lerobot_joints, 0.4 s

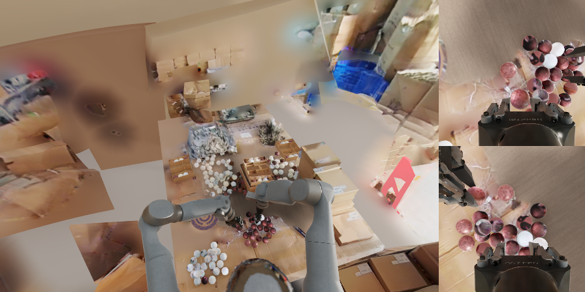R joints -135 -81 49 80 98 -28 -27, 508 -178 89, -2 3 -100, 91 -42 -3, 42. L joints 156 72 -85 -81 -160 31 -26, 474 -62 84, 0 -37 -93, -22 -91 36, 36. Camera -51 68 1310, 70 -4 -71, -8 -100 -2
{"right_j1.pos": -135.3, "right_j2.pos": -80.7, "right_j3.pos": 48.6, "right_j4.pos": 80.3, "right_j5.pos": 98.5, "right_j6.pos": -27.7, "right_j7.pos": -27.3, "right_grip.pos": 41, "left_j1.pos": 155.8, "left_j2.pos": 71.6, "left_j3.pos": -84.7, "left_j4.pos": -80.6, "left_j5.pos": -160.1, "left_j6.pos": 30.6, "left_j7.pos": -25.8, "left_grip.pos": 36}

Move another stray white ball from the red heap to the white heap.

{"right_j1.pos": -137.3, "right_j2.pos": -80.2, "right_j3.pos": 49.4, "right_j4.pos": 77.8, "right_j5.pos": 94.3, "right_j6.pos": -27.6, "right_j7.pos": -28.7, "right_grip.pos": 41, "left_j1.pos": 157.2, "left_j2.pos": 72.9, "left_j3.pos": -85.1, "left_j4.pos": -78.2, "left_j5.pos": -160.1, "left_j6.pos": 30.6, "left_j7.pos": -24.8, "left_grip.pos": 25}
